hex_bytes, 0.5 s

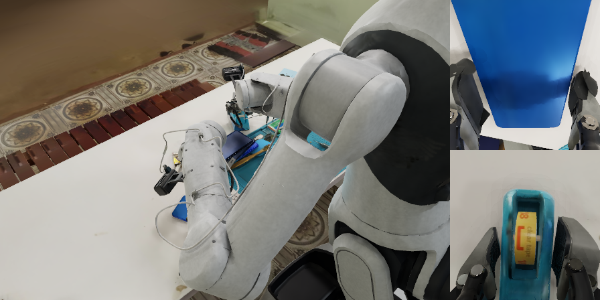R 46 773 1006, -18 73 66, 97 -1 26, 48. L -47 801 588, -1 100 -1, 41 1 91, 73. Camera 812, 0 69 72, 100 0 0

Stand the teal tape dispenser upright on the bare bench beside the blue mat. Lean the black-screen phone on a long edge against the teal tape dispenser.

93D7FC6C089B7F975DF478867FC6257EB934926BAF
